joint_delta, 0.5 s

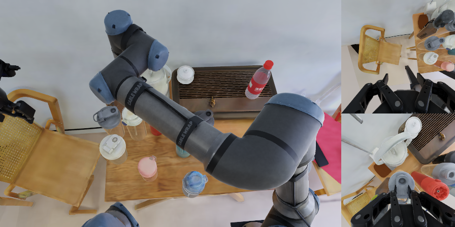R joints -43 -120 -65 -85 90 90, 579 117 231, 0 0 -100, -69 -72 0, 34. L joints -51 -78 -96 -96 90 47, 397 447 354, 0 1 -100, -14 -99 -1, 87. Camera 63 13 997, 45 -3 -89, -7 -100 0

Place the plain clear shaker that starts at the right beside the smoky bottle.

R500495465540500500466 L500500500500500500501
